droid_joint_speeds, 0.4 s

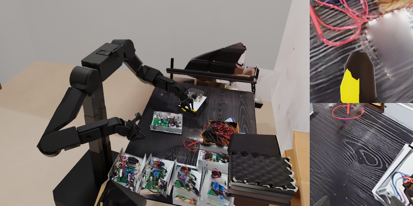R joints 1 59 26 -131 -49 -2 41, 417 -184 239, 55 56 -62, 71 -70 0, 49. L joints 9 -38 -19 98 38 4 -55, 556 290 114, 59 -17 -79, -27 -96 0, 23. Torso joints 40. Base. Camera 934 -1241 1244, -32 76 -56, 92 39 0

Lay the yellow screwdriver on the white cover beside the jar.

[0.00, 0.00, 0.00, 0.00, 0.00, 0.00, 0.00, 0.50, -0.18, -0.21, 0.22, -0.03, 0.18, -0.06, 0.14, 1.00, 0.000, 0.000, 0.000, 0.000]
